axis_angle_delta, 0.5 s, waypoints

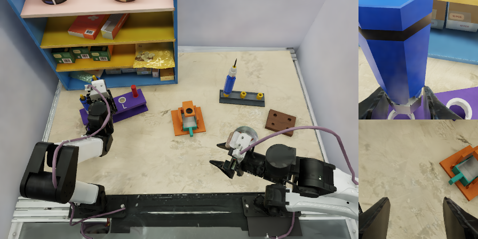R 103 -89 262, 47 84 -28, 88 -43 18, 47. L 389 308 140, 96 24 -13, 25 -97 3, 29. Camera -165 22 949, 49 0 -87, -1 -100 0

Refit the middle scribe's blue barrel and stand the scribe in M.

right position: 0.0 0.0 0.0; gripper: 4.7
left position: -0.9 0.3 -2.3; rotation: 0.41 0.88 -0.25 2.4; gripper: 0.0
